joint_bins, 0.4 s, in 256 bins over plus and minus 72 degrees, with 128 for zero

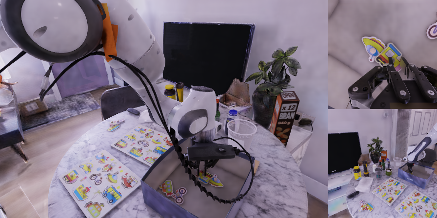R joints -15 46 -1 -102 -5 149 -51, 611 -182 32, -3 -5 -100, -63 78 -2, 23. Camera 147 -421 599, 66 58 -48, 64 -77 -6

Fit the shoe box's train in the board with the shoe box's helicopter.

128 128 128 128 128 128 128 65
